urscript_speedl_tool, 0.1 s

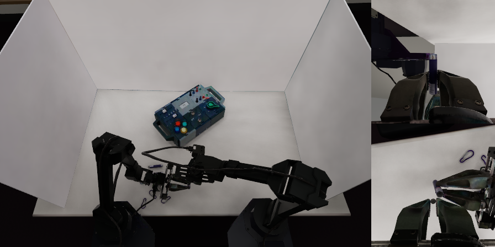R 9 924 276, -11 99 1, -98 -11 15, 7. L -15 971 272, 95 26 -15, 15 1 99, 12. Camera 1078, -2 86 51, 100 2 0

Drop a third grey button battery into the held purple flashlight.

speedl(in_tool([0.015, 0.019, -0.003, -0.03, 0.00, 0.04]), a=5) # right
rq_move(242) # right
speedl(in_tool([0.000, 0.000, 0.000, 0.00, 0.00, 0.00]), a=5) # left
rq_move(255) # left
